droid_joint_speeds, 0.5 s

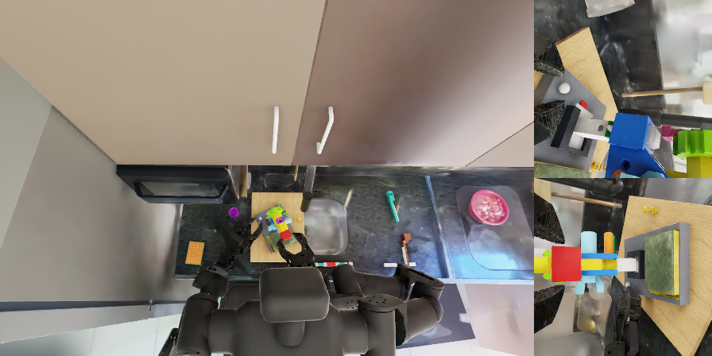R joints -22 -55 68 -155 112 -26 71, 300 -29 224, 76 35 -55, -41 91 1, 50. L joints 24 20 -12 -110 5 6 -16, 400 89 51, 77 -54 -34, -57 -82 0, 30. Camera 77 58 1347, 39 -1 -92, 0 -100 1

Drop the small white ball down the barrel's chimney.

[0.00, 0.00, 0.00, 0.00, 0.00, 0.00, 0.00, 0.47, -0.09, 0.05, -0.09, 0.07, 0.05, 0.00, 0.06, 1.00]
